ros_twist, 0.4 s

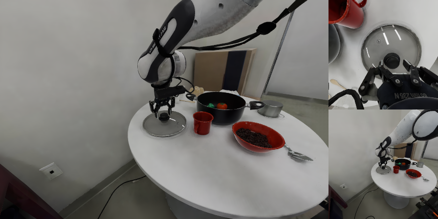R 742 170 49, 0 1 -100, -2 100 1, 71. Camera 245 356 370, 82 -32 -47, -40 -92 -7

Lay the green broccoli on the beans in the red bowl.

twist: {linear: {x: -0.001, y: -0.001, z: 0.028}, angular: {x: 0.00, y: 0.00, z: 0.00}}
gripper: {position: 0.070}
